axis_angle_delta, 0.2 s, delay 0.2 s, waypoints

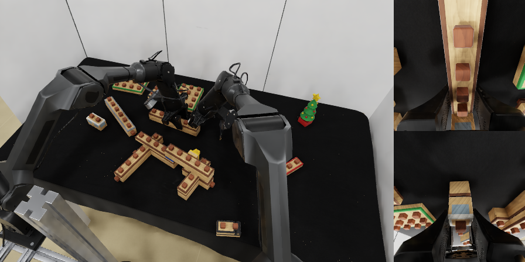R 431 5 64, 3 47 -88, -99 12 3, 31. L 437 59 27, -3 -28 -96, 99 -12 1, 31. Camera -133 -193 736, 60 20 -77, 32 -95 0

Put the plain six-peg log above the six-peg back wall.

right position: 0.2 0.6 3.2; rotation: 0.71 -0.70 0.02 2.9; gripper: 0.0
left position: -0.6 1.1 -1.6; rotation: 0.73 0.68 -0.04 3.9; gripper: 0.0
